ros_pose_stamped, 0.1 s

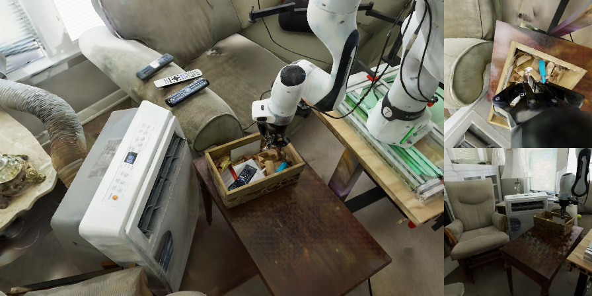R 368 -152 128, 3 -10 -99, -35 93 -10, 14. Camera 806 404 1023, -25 -55 -80, -91 42 0
pose: {position: {x: 0.3678, y: -0.1520, z: 0.1280}, orientation: {x: -0.177, y: 0.983, z: -0.051, w: 0.005}}
gripper: {position: 0.0137}

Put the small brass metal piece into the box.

pose: {position: {x: 0.3669, y: -0.1509, z: 0.0927}, orientation: {x: -0.180, y: 0.982, z: -0.049, w: 0.009}}
gripper: {position: 0.0000}
